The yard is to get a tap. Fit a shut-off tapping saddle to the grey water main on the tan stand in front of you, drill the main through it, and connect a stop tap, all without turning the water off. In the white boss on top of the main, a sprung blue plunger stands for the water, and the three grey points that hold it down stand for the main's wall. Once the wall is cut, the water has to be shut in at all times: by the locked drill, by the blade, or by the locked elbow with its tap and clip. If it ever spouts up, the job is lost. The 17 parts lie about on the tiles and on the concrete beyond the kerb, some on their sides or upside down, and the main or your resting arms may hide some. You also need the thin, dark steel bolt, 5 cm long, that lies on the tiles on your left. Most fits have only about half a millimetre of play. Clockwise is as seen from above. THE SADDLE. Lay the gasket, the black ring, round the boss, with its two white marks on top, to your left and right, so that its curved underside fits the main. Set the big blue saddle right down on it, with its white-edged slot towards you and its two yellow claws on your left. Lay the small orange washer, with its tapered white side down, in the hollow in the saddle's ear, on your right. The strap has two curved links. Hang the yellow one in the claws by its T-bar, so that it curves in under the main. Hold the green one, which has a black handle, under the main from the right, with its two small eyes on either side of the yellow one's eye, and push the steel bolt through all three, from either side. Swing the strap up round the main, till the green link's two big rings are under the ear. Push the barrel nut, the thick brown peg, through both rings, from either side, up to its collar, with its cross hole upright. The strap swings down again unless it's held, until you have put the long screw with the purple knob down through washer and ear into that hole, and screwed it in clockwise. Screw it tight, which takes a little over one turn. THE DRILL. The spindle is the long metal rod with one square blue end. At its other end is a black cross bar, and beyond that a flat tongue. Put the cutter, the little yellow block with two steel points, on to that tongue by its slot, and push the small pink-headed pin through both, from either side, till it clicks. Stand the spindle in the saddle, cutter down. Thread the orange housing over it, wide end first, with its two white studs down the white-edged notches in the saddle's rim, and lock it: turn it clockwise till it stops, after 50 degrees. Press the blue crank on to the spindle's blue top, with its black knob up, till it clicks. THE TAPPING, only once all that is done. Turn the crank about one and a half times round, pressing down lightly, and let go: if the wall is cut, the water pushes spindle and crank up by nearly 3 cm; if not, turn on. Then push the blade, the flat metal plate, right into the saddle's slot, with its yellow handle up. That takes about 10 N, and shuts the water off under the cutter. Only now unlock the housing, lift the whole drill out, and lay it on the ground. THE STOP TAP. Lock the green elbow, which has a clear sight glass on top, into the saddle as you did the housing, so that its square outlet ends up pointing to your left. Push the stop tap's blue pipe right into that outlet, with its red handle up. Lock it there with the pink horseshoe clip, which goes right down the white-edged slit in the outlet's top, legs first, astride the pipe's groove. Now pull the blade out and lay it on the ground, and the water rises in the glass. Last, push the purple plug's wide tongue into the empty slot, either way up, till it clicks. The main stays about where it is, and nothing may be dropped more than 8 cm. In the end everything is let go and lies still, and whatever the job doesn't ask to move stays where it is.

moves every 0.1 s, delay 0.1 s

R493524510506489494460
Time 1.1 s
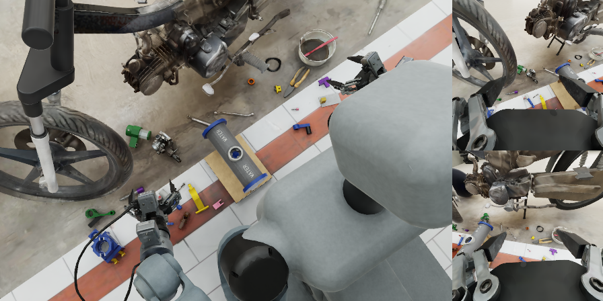C575 R579749382439558553567502575102e662700261 L446749295478559578596500527102e524702170

R486548521512478488460
R484563525514474483468
R484564525515473481488
R483560525515472479500
R485558527515472478500
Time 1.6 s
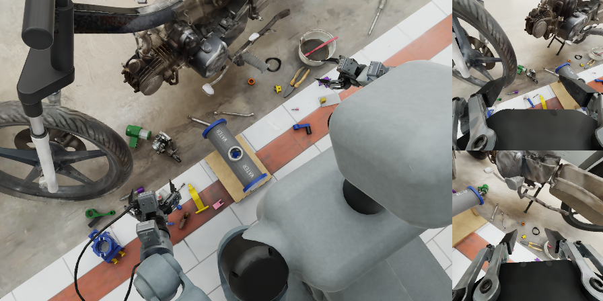C575 R572773393435564542528468591060e671703289 L446749295478559578596500527102e524702170

R485553526515472477500
R487552525515473476500
R486548524515473476500
R486546524514472476500
R486542524514472476500
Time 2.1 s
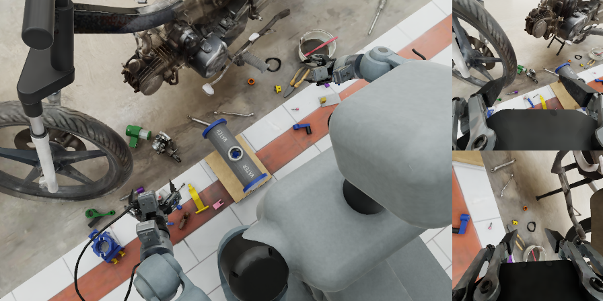C575 R565799405448579533463445575060e668706324 L446749295478559578596500527102e524702170

R487540525514473476500
R486539522513473476500
R486538521512472476500
R488534520511472476500
R489533520511472476500
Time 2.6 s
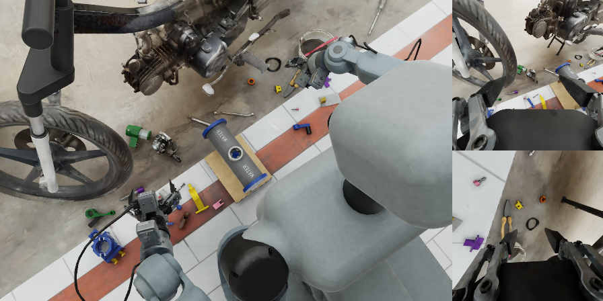C575 R559819416470590532413460528060e650716343 L446749295478559578596500527102e524702170

R490530517510474479500
R492526514508477482500
R493525515507480483500
R491524516507482485500
R486521517505492493500
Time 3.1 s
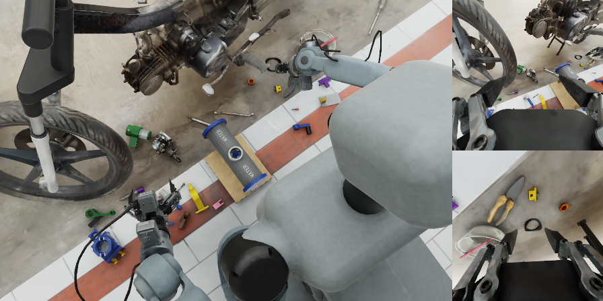C575 R554833425486591539402493482060e632722353 L446749295478559578596500527102e524702170

R485519518503502500500
R484517521502506502500
R485516520502507502500
R484515521503507503500
R485516521502506503500
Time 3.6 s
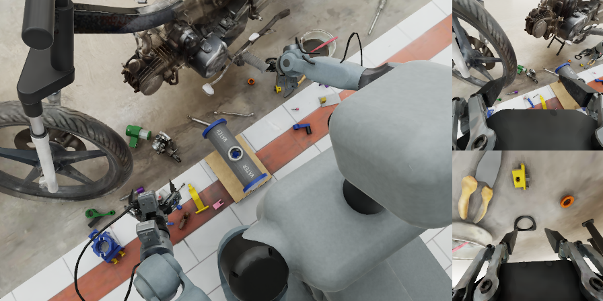C575 R545842433487589544401493485060e617726355 L446749295478559578596500527102e524702170

R493510513501504501500
R501503507
R504500503
R501499502
hold
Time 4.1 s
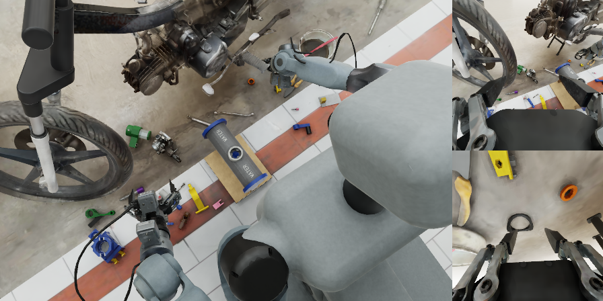C575 R542845437488588545401492489060e609728355 L446749295478559578596500527102e524702170

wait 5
R499507503501500500462
R497512505501499500462
R498514504501499500472
R500512504501500500491
R501509503
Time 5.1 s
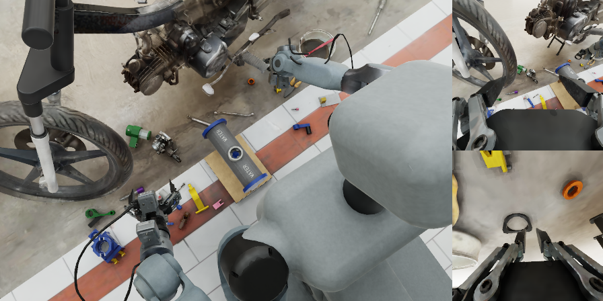C575 R540849440487587547401491488023e605729355 L446749295478559578596500527102e524702170

R500507502
R500506503
R500506502
R500506502
R499505501
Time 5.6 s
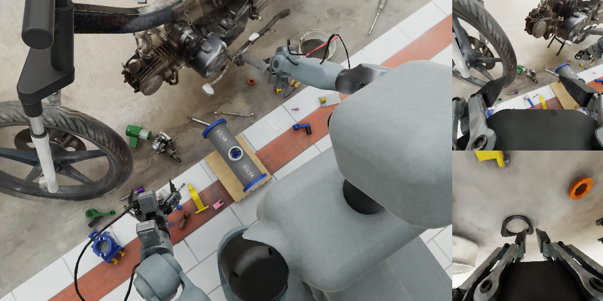C575 R540852441487587547401491488022e600729355 L446749295478559578596500527102e524702170

R500504501
R500503501
R500502501500499500478
R499501500500499500478
R500501499500500500487
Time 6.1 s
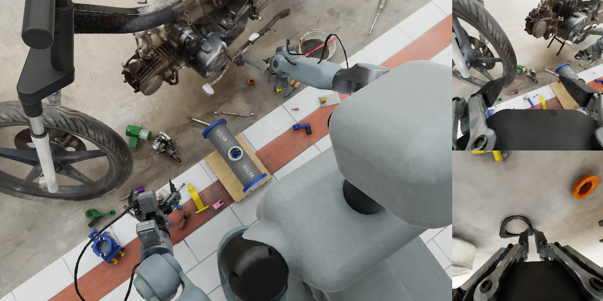C575 R540853442486587547401491488011e598729356 L446749295478559578596500527102e524702170

R501502497500500500492
R501503497500500500492
R501503497499500500493
R501503497
R501503497
R501503497
R501503497
R501502497
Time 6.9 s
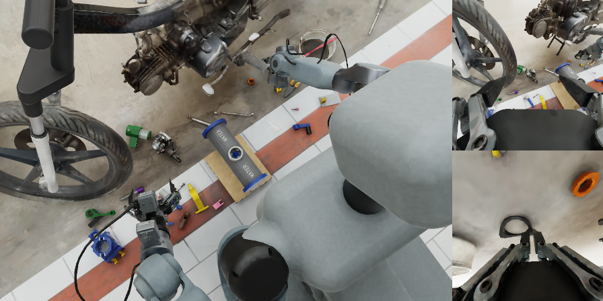C575 R540853442486587548401491488008e598729356 L446749295478559578596500527102e524702170

R501502497
R501502497
R501502497
R501502497
R501502497
R501502497
R501502498
R501502498
R501502498
R501502499
R501502499
R501501499
R501501499
R501501498
R501501499
hold
R501489497 L522489515506514500486
R502478496 L544479529511528500486
